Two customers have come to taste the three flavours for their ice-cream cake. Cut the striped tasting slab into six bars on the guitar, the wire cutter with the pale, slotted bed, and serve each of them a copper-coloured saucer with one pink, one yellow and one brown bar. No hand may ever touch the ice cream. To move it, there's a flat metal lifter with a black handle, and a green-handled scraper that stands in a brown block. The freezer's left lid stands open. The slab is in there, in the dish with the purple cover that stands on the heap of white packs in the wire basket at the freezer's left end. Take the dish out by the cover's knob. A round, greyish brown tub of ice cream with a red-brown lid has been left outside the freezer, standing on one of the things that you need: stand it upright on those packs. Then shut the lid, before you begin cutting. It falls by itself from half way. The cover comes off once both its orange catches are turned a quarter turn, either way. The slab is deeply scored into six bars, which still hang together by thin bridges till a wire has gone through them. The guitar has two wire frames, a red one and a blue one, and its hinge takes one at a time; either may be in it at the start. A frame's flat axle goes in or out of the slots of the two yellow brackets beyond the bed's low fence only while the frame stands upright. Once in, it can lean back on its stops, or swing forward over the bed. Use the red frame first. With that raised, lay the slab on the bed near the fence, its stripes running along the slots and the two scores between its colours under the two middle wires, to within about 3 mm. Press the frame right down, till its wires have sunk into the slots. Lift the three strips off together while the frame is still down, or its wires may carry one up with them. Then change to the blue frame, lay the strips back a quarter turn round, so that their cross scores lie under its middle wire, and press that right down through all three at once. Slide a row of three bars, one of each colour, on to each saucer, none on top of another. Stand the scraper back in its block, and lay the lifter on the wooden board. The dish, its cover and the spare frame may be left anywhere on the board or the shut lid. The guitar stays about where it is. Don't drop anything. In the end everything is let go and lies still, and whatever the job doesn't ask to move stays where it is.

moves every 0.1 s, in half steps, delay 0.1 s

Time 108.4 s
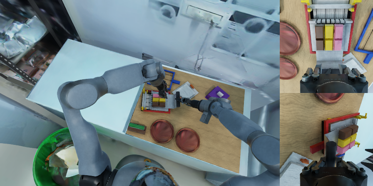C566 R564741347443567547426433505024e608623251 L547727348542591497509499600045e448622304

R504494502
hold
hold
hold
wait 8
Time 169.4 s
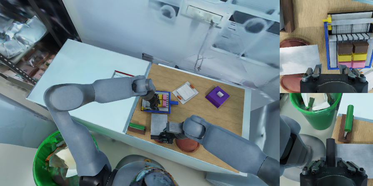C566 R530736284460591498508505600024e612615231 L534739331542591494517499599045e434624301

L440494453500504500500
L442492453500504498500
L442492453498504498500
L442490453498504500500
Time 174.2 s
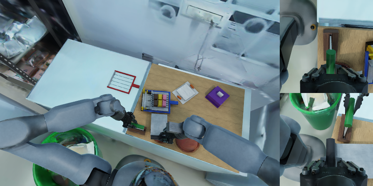C566 R530736284460591498508505600024e612615231 L499737302544589488527499596022e394633272

L502498502
hold
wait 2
R501500516498502500490 L500480526500496500490
R503502532 L502460548498492498490
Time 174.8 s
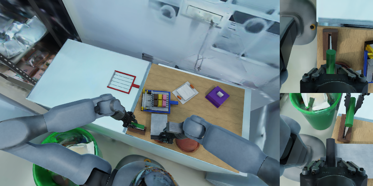C566 R530736284460591498508506600024e612615232 L499736302544589488527500596022e394632272

R503500534 L502460552500490498490
R501502538496500500490 L512466549500490498490
R502504546 L522466550498490496490
R503502536 L533472557498490496490
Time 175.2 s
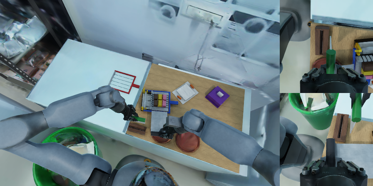C566 R531737290460591496508508599024e610616237 L502728311546588490520501598022e397629273

R501498514 L539480555500490498490
L541486555500492500490
L543490553498492498490
L543492557500494498490
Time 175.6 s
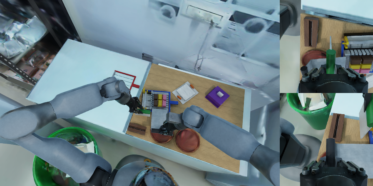C566 R531737293460591496509508599024e610617239 L510724322548587491514502599022e405625280

L543492557500494500490e555480538
L541492559e555482536
L537492561500496500490
L535492563
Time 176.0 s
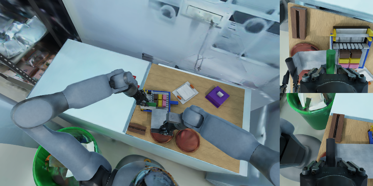C566 R531737293460591496509508599024e610617239 L518723332548587493511502599022e416622288

L535490563502496500490
L534492565
L531492564
L528494566500498500490
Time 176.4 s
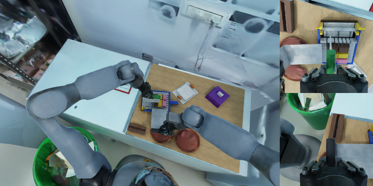C566 R531737293460591496509508599024e610617239 L525722344548587494509502600022e426622295

L528492568
L530496568
L530500568502498502490
L518502543
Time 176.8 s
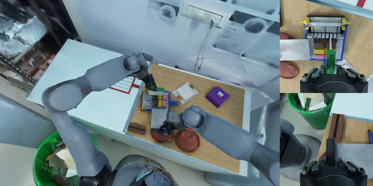C566 R531737293460591496509508599024e610617239 L531721357548588494508502600022e436624301

L521506530
L524514528500500502490
L524518528
L514508519
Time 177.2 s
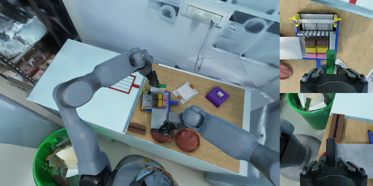C566 R531737293460591496509508599024e610617239 L535724363546589494508502600022e443626305

L511508507
L514512501502502500490
L514516499
L510514499
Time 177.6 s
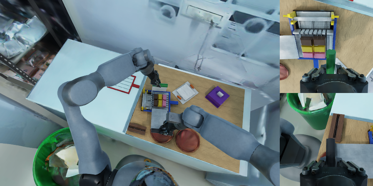C566 R531737293460591496509508599024e610617239 L538726365546589495508501600022e446627307

L508512497
L510510497500502502490
L510508497
L508508499
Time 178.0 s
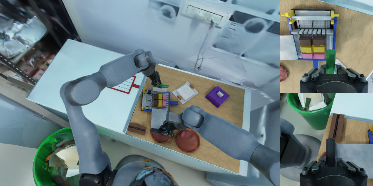C566 R531737293460591496509508599024e610617239 L539728364545589495509501600022e447628308

L504508502
L506506501
L504502500
hold
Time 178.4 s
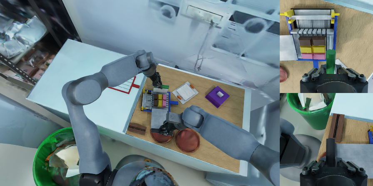C566 R531737293460591496509508599024e610617239 L540730364545589495510501600022e448629309

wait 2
R500514502 L501512494
R500528506 L501526486
R501526508 L499522486
R503518512 L499510492
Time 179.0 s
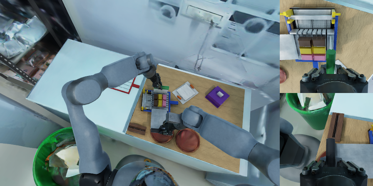C566 R531740294459591496508508599024e610618241 L540732363545589495509501600022e448629309

R503508510 L499500484
R502504504 L497500468
L497498458
L496500456
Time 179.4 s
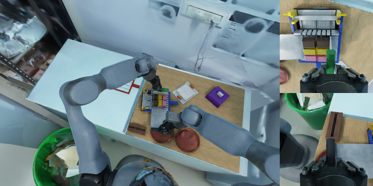C566 R531741296459591496508508599024e609619243 L540733359545589495509501600022e446628308

L496500454
L496500454
L496500454
L497500458
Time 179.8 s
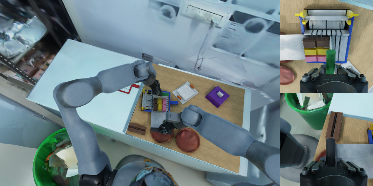C566 R531741296459591496508508599024e609619243 L539733351545589495509501600022e442626305

L498500470
R499502492 L499500486
R499502484502502500490
R498498478
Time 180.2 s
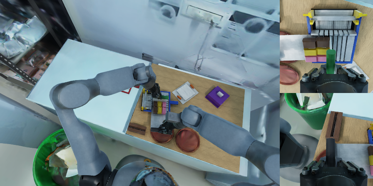C566 R531742295460591497509507599024e609619243 L539733347545589495509501600022e440625304

R498494478502500500490
R497494486
R497492490504498500490
R495490492506500501490
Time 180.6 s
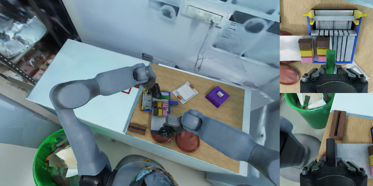C566 R531742291460592498509507599024e610618240 L539733347545589495509501600022e440625304

R495488492508500501490
R497488492508500499490
R498490494
R496492498
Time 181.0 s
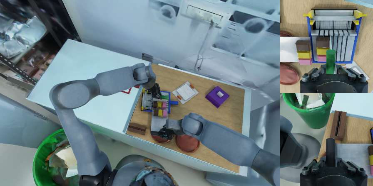C566 R531741290461592501510503599024e611617237 L539733347545589495509501600022e440625304

R496494502
R496494502
R496494502
R496494502
R496492504
R496492504
R496494502
R496494502
R498494502
R498496502
R498496502
R498496502
R498496502
R498496502
R498496502
R498496500
hold
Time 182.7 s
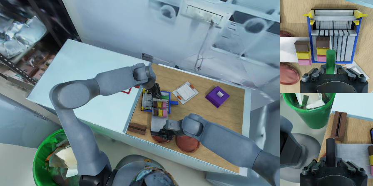C566 R531740290460592502510502600024e612617236 L539733347545589495509501600022e440625304

hold
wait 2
R503498492500496500490
R509498483500494500490
R514498477498492500490
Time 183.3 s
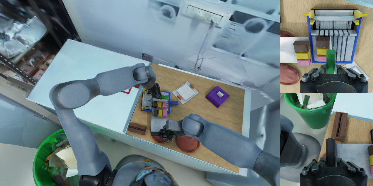C566 R531740289460592502508501600024e612617235 L539733347545589495509501600022e440625304

R516498471498490500490
R521500466500488500490
R525502458498486500490
R528506451496484500490
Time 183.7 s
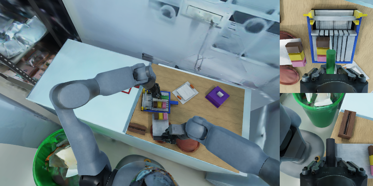C566 R535739282460592498499502600024e615617230 L539733347545589495509501600022e440625304

R532510449498482500490
R532514445498482500490
R530514447498484500490
R517510466498492500490
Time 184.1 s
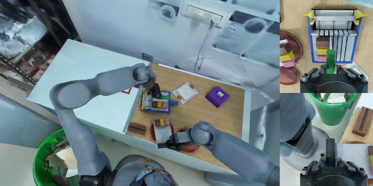C566 R542741272461592491486503599024e619618224 L539733347545589495509501600022e440625304

R514510473498492500490
R516512471498490500490
R514510473498492500490
R512508477498494500490
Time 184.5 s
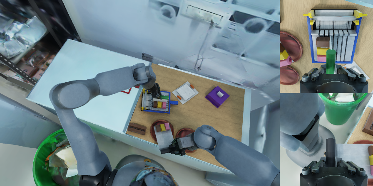C566 R545743266462592488479504598024e621620221 L539733347545589495509501600022e440625304

R510508481498494500490
R509508483
R507506487500496500490
R503502492
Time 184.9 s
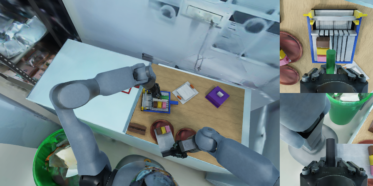C566 R547745263463592486475505597024e622621219 L539733347545589495509501600022e440625304

R503502492
R505504492498498500490
R505506490
R505506490498498500490
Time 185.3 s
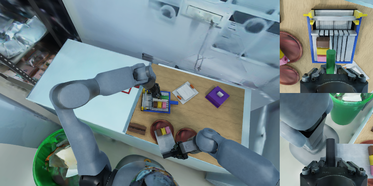C566 R548745261463592485473505596024e623621218 L539733347545589495509501600022e440625304

R503506490
R501504494
hold
hold
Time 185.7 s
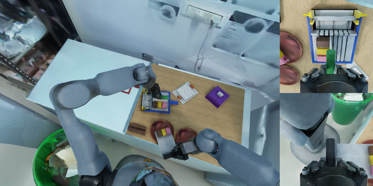C566 R549746260463592485473505596024e622621219 L539733347545589495509501600022e440625304

hold
R496500504490498499490
R495496512480498496490
R496494524477500492490
R496494526479500492490
R498490522481500494490
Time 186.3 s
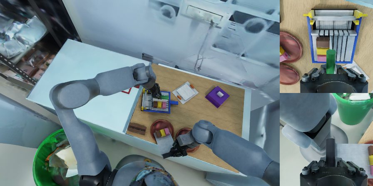C566 R548745262466590471472520594024e617619230 L539733347545589495509501600022e440625304

R498484518486500495490
R497482516486502495490
R497482514486502495490
R499482516486500495490
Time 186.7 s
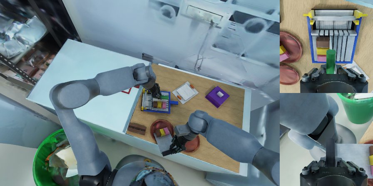C566 R547741264469586460473532591024e612618239 L539733347545589495509501600022e440625304

R499480514486500495490
R499484508488500495490
R500488502490500495490
R503492490494500497490
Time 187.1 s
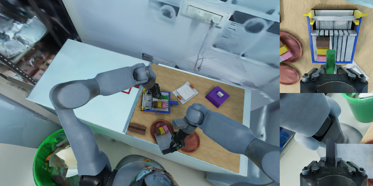C566 R547737265472583452474542587024e608618244 L539733347545589495509501600022e440625304

R506494479
R510492471e494482478
R509490469e494480474
R509484467502500500490
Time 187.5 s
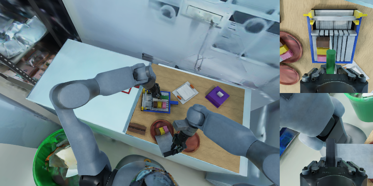C566 R548736261473582450474543586024e608616241 L539733347545589495509501600022e440625304

R509478465506502501490
R511466459510500503490
R512454453514500503490
R507470469508500501490e506482429
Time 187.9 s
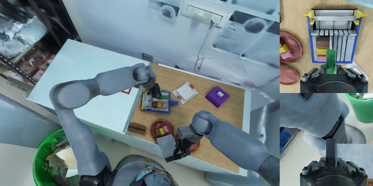C566 R550730254471585455474538589024e610613229 L539733347545589495509501600022e440625304

R503492488e494490478
hold
hold
hold
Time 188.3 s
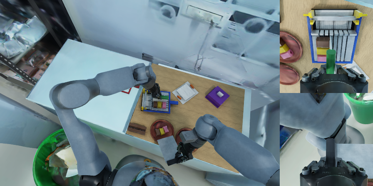C566 R551728252471585457474536590024e611611222 L539733347545589495509501600022e440625304

R488504523506506501490
R476506548510512501490
R475508556512514501490
R475512558512516501490
R473512556510516501490
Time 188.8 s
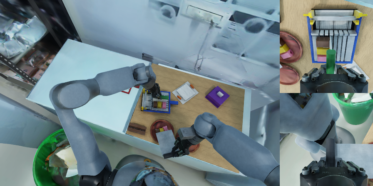C566 R546729261466588467481528594024e610611224 L539733347545589495509501600022e440625304

R473514556510514499490
R475514556510514499490
R474514554510514501490
R475514556510514501490
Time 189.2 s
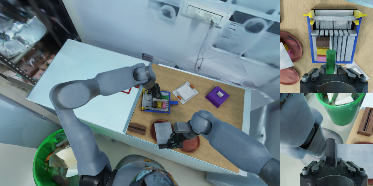C566 R541732273463590478492521597024e608611229 L539733347545589495509501600022e440625304

R475514556510514501490
R476512552508512501490
R479510542506510500490
R483508536506510500490
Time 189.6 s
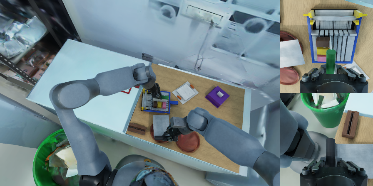C566 R535735284460591487501514599024e607612234 L539733347545589495509501600022e440625304

R492504521504506500490
R493504517502504500490
R492504519502504500490
R492504519504504500490
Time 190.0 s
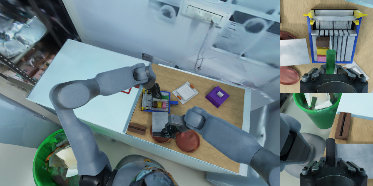C566 R533736289460591492505511599024e606612236 L539733347545589495509501600022e440625304

R493502517
R495502510502504500490
R495504510
R495504508
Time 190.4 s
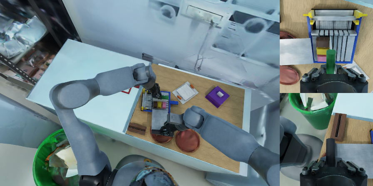C566 R532736292460591495508509599024e605612238 L539733347545589495509501600022e440625304

R495502508500502500490
R495502512
R497502508
hold
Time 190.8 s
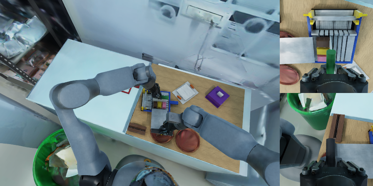C566 R531737293459591495509509599024e604613239 L539733347545589495509501600022e440625304

hold
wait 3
R500514502
R502528504
R502526506
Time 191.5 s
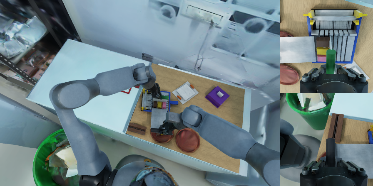C566 R531738294460591496509509599024e604613241 L539733347545589495509501600022e440625304

R503518512
R501508510 L499500486
R502504504 L498500470
L499498462
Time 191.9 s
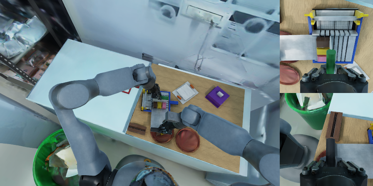C566 R531741296459591496509509599024e604615243 L538733345545589495509501600022e439624303

L499498460
L497500462
L497500460
R501502492502500500490 L499486484
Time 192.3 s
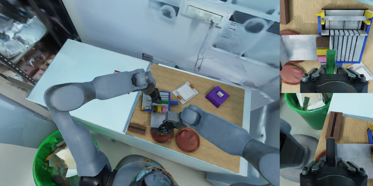C566 R531741296459591496509509599024e604615243 L538733338545589495509501600022e436623301

R501502484 L503472510
R500498480 L504462520
R499498484502500500490 L503460514
R499498490 L500466506e508478481
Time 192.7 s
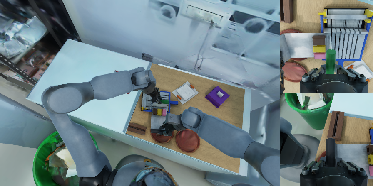C566 R531742293460591497509508599024e605615242 L538728338545589494510502600022e436621299

R499496492 L500474504e513480483
R500494496 L499480506
R498494498 L500484506
R498496498502500502490 L500488506
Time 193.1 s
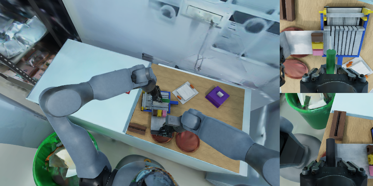C566 R531742292460592497509507599024e605614241 L538723338545589494510501600022e437618296

R498494496506500501490 L500494504
R498492494508500499490 L500496504
R497490490506500500490 Le511490493
R497490490506500500490 Le513490493
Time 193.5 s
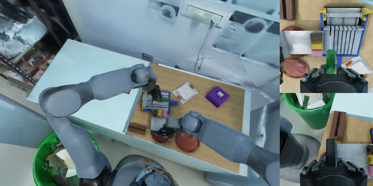C566 R531741291460592500509504599024e606614239 L538722338545589494510501600022e437617295

R498492494 L498498504
R498494496 L498498504
R498496500
R498496502
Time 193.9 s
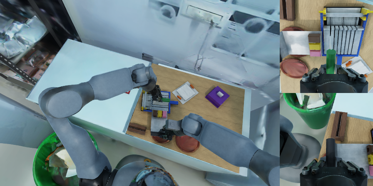C566 R531741290460592502509502600024e606613236 L538722338545589495510501600022e438616295

R498496502
R498494502
R498496502
R498496500
R498496500
R498496500
R498496502
R498496502
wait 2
R508496495
R515494489500498500490
R524494480500496500490
R526494478
R534492471500496500490
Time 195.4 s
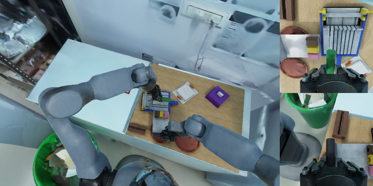C566 R534739287460592502508502600024e609613232 L538722338545589495509501600022e438616295

R539492467498492500490
R545494462498492502490
R549494462500494502490
R551496458498494500490 L480506482498502500490e489494487
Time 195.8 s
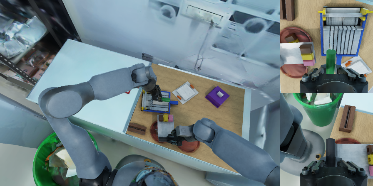C566 R543738280460592499502502600024e614613222 L538722338545589495509501600022e437616294

R551498458498492500490 L461510463498506500490e468494479
R551500458500492500490 L450514452498506500490
R549502458500494500490 L452514450500506500490
R549504458498494502490 L452516450500508502490
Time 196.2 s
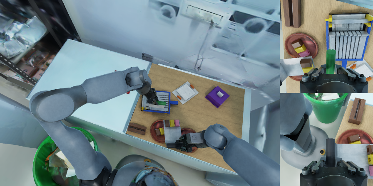C566 R554738272461592496497503600024e619616210 L531723332545589493513501599022e431615291

R551504458498494502490 L452516450500508500490
R551506460500494500490 L452516450498506500490
R549508458500492500490 L452518450498506500490
R547510458498492500490 L454518450500506500490
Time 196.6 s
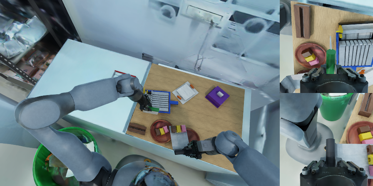C566 R566739263461592494491503600024e623620198 L521726323545589491517501599022e422616285

R549512460498494500490 L454518450500506500490
R549514460498494502490 L456518450500508500490
R549514462500494502490 L456520450498506500490
R545514466500494500490 L458520449498506500490
